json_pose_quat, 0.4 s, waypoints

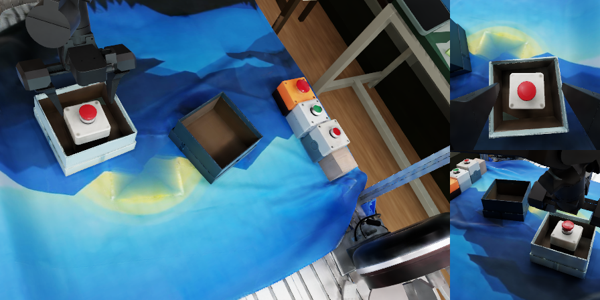R 459 -220 137, 50 4 -86, 5 -100 -2, 86. Camera 835 -361 759, -28 48 -83, 42 84 35
{"arm": {"position": [0.459, -0.220, 0.137], "rotation": [0.017, -0.965, -0.023, -0.260], "gripper": 0.086}}

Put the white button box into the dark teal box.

{"arm": {"position": [0.460, -0.215, 0.066], "rotation": [0.023, -0.965, -0.021, -0.261]}}
